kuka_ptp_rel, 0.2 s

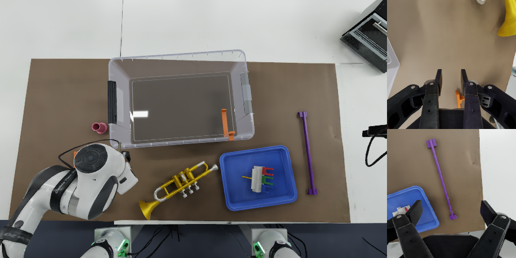R joints -11 -2 -11 -102 -1 101 -9, 518 -604 303, 0 0 -100, -19 -98 0, 89. L joints 4 -15 -28 -136 -6 111 77, 382 264 137, -18 9 -98, -98 5 19, 31. Camera 460 4 891, 13 -1 -99, 1 -100 1

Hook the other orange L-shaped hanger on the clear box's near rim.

L: PTP_REL {A1 0.92, A2 -0.88, A3 -0.75, A4 -2.97, A5 3.78, A6 2.00, A7 -2.38}
L: GRIP(30.5)
